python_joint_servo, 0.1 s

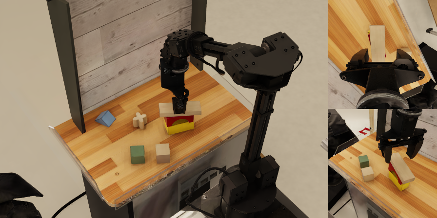R joints -9 -2 34 0 59 -66, 247 -40 110, -2 1 -100, -83 56 2, 50. Camera -355 455 966, 53 -40 -75, -62 -79 -1
arm.servo_j([-0.165, -0.042, 0.601, 0.009, 1.034, -1.153])
arm.gripper.move(0.050)

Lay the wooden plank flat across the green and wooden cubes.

arm.servo_j([-0.186, -0.026, 0.609, 0.000, 1.000, -1.168])
arm.gripper.move(0.052)
